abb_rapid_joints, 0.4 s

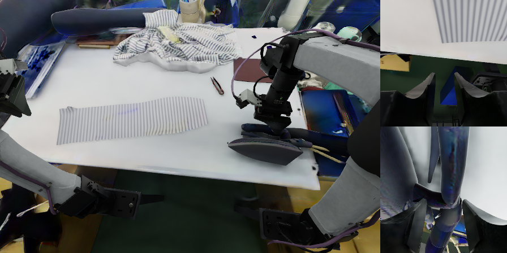R joints 15 119 94 -83 -5 -68, 302 -237 67, -32 1 -95, 94 -13 -31, 52. L joints 48 121 121 -90 0 36, 233 588 154, 0 -1 -100, 21 -98 1, 27. Camera 52 -1 548, 41 10 -91, 12 -99 -5
T_ROB_R: MoveAbsJ [15.0,118.7,94.1,-83.1,-5.1,-68.2], vmax, fine, tool0;
T_ROB_R: g_MoveTo 51.8;
T_ROB_L: MoveAbsJ [48.0,121.1,120.5,-90.1,0.2,35.7], vmax, fine, tool0;
T_ROB_L: g_MoveTo 27.5;

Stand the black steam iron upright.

T_ROB_R: MoveAbsJ [15.4,121.2,90.2,-76.3,-6.7,-68.2], vmax, fine, tool0;
T_ROB_R: g_MoveTo 51.0;
T_ROB_L: g_MoveTo 27.6;
